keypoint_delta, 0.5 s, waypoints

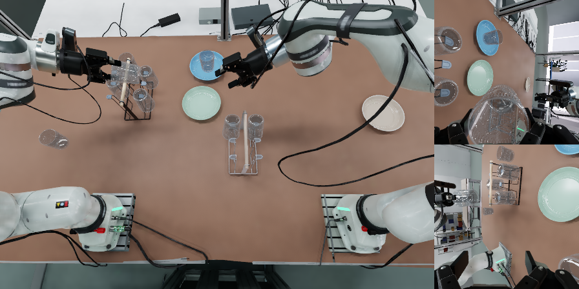R 3 604 443, -85 52 -13, 51 86 6, 88. L -374 609 495, 85 51 15, 50 -86 8, 79. Camera 936, -2 95 32, 100 2 0

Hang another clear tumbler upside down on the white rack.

R447521514499419523444452512 L570515488493470478561414491
